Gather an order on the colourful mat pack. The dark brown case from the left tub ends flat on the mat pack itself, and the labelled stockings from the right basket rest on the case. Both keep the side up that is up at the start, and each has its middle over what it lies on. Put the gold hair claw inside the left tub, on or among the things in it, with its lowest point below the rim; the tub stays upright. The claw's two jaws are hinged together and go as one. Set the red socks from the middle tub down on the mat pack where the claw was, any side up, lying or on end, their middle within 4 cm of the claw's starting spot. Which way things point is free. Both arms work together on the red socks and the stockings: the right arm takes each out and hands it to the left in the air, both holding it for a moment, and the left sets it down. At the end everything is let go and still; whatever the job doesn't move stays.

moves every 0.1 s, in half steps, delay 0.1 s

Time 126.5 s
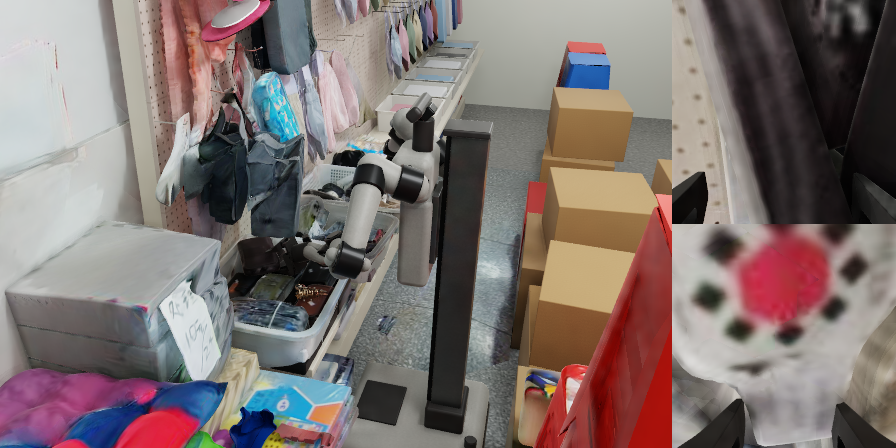C526 R546765878492590543403483518036e559672789 L449747694415542533539591485061e509697606

R498496499498500499513
R498496501500500500509
R501496502
R497494505
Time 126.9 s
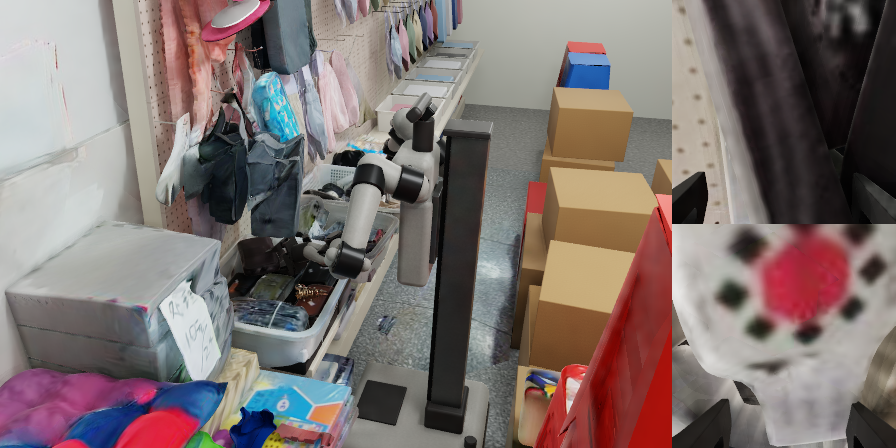C526 R546765878493591541403484518048e559671789 L449747694415542533539591485061e509697606

R497494505
R497494505
R497500505
R497504505
R496506501
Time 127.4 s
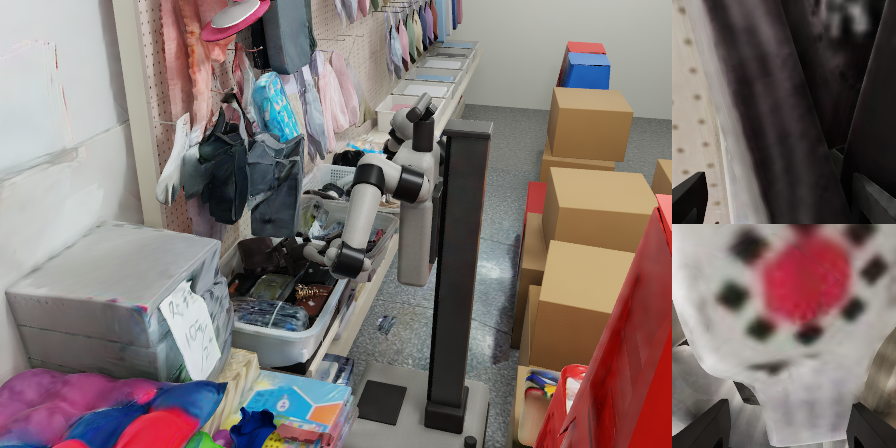C526 R546765878493591542403484518049e558672789 L449747694415542533539591485061e509697606

R496510499500500500507
R496512499500500500507
R497514497500500500505
R501514498
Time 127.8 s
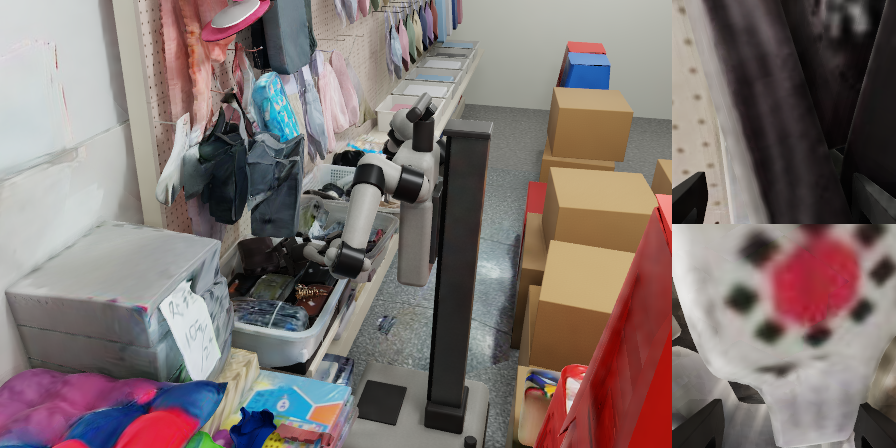C526 R545766879492590542403483519054e558673789 L449747694415542533539591485061e509697606

R499518498
R501518498
R505516494
R506514492
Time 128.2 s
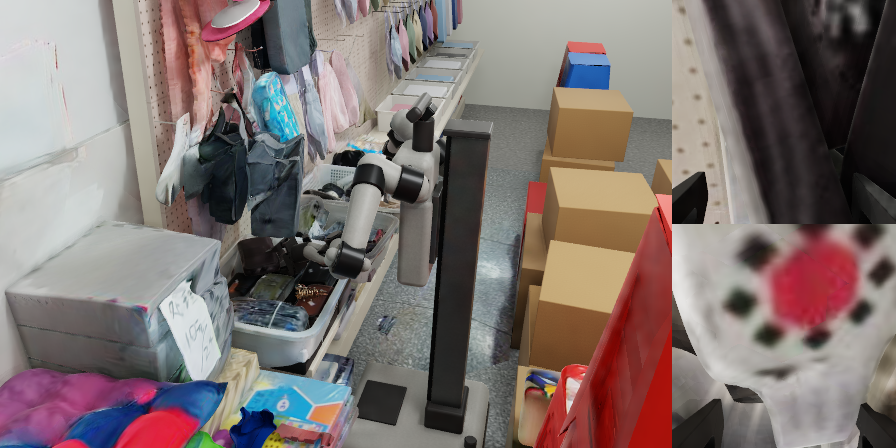C526 R545766880491590543404482519054e557674789 L449747694415542533539591485061e509697606

R506514492
R506514494
R504514493
R504514493
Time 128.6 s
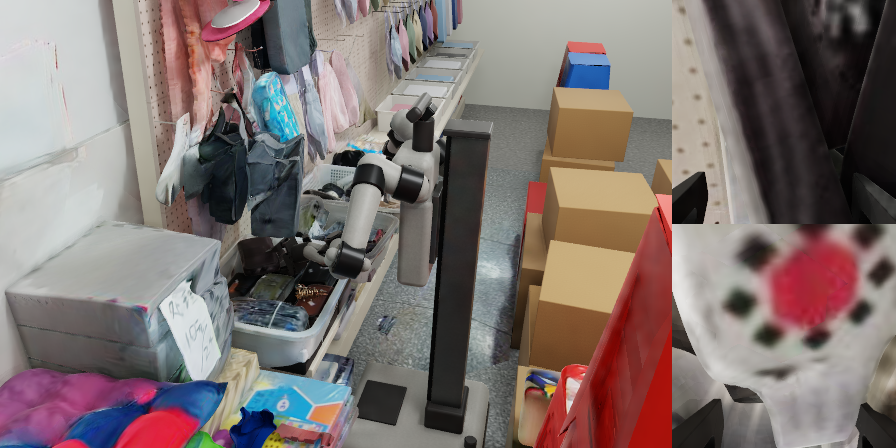C526 R544766879491590543404481519054e557674789 L449747694415542533539591485061e509697606

R506514492
R506514492
R506514492
R504514493
